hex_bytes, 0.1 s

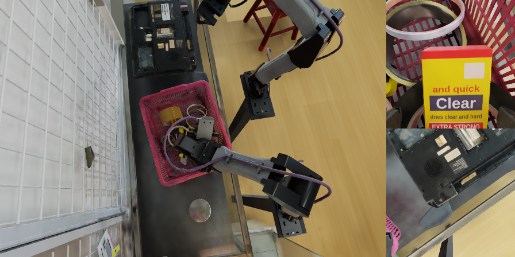R 43 618 569, -43 88 21, 45 1 89, 90. L 35 876 220, 2 79 62, 100 4 -7, 65. Camera 928, 0 96 27, 100 0 0

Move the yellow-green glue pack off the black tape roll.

800800800800800800000800800800800800800425
